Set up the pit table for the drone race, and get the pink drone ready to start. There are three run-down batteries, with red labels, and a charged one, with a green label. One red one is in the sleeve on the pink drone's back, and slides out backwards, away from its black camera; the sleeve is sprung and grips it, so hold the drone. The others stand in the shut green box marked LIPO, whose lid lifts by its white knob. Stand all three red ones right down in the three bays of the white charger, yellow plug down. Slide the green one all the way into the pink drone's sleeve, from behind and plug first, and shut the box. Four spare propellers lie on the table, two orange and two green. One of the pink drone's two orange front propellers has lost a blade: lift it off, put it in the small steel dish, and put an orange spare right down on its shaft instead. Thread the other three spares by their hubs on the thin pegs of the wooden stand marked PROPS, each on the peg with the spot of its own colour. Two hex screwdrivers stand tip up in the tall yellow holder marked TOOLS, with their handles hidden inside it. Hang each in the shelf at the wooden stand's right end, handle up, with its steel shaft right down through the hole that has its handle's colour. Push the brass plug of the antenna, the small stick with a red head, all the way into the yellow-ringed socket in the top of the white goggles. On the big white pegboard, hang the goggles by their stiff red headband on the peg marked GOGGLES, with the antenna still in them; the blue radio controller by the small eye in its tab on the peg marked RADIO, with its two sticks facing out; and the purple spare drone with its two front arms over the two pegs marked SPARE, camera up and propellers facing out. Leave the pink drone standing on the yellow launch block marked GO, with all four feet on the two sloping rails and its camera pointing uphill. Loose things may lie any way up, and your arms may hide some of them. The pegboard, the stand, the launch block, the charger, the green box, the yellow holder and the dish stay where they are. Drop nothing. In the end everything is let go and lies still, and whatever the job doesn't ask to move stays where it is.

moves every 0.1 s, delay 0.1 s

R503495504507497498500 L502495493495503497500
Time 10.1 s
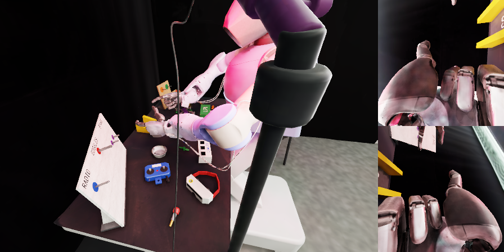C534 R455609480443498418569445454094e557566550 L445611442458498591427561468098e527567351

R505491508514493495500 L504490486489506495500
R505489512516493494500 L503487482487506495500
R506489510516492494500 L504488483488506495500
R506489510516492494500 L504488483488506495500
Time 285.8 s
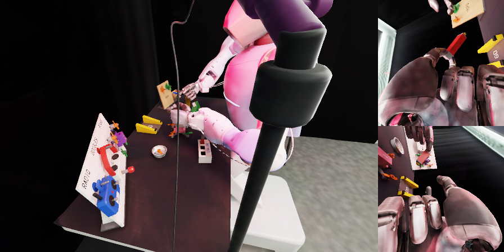C534 R490603490463503407560424474030e578543565 L481602451480506598412542479015e553584342

R507502501505498502500 L504501492491504506500
R507502501505497503500 L505501492492504505500
R510502501507496504500 L507501490489505508500
R507502501505497503500 L504501492491504506500
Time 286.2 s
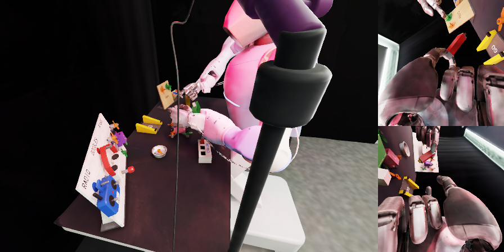C534 R494604490468510406565430471030e580542566 L483603448485519597406529480015e552578338

R507502501505497503500 L505502492491504505500
R510502500507496504500 L507502490489505507500
R509502500507496503500 L506502490491504507500
R508502501507496504500 L506502490491504506500
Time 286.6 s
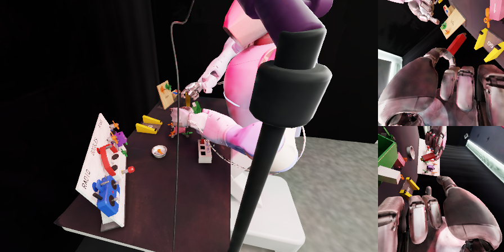C534 R498605490473518405571437468030e583542566 L486604443489533594403516483015e552571333

R510503501507496505500 L508502489490505506500
R510503501507496504500 L507502489490505506500
R510502501507496504500 L507503490491505505500
R510502500507496504500 L507503490491504505500
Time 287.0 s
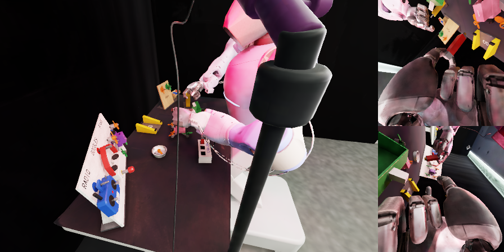C534 R503606490479526406577446468030e587541567 L489605439492545589401506488015e554566329

R510503500508496504500 L508504489491504505500
R507502501506497503500 L506503492494503503500
R507501501505497503500 L506502492494503503500
R510502500507496504500 L508503491493504503500
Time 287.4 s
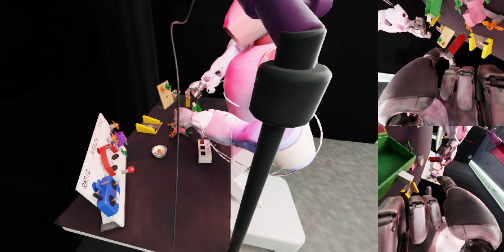C534 R506607490482533407582452467030e590541567 L492606436494553585400500492015e555562327

R511503501507495505500 L508504489493504503500
R510503501507496505500 L507503490494503503500
R510503500507496504500 L508504491494503502500
R510503501507496504500 L509505491495503501500
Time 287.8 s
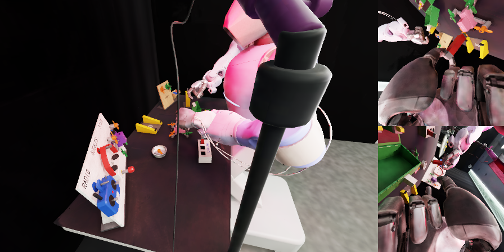C534 R510608490486542410587462468030e594542568 L495608432496561579400496498015e557557325

R511503501507495504500 L508505490495502501500
R510503500507496504500 L508504491496502500500
R509503500507496504500 L508504491496502500500
R509504501507496504500 L509505490496503500500
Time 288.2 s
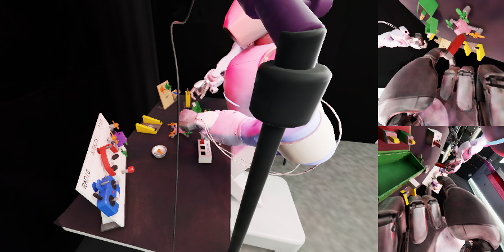C534 R515609491489552415592472472030e599543567 L499610427498566575400495501015e559553323

R510504501507495504500 L509505490496503500500
R510504501507496504500 L508504491496502500500
R509505501507496504500 L509505492497501499500
R509506501506496504500 L509506491498501498500
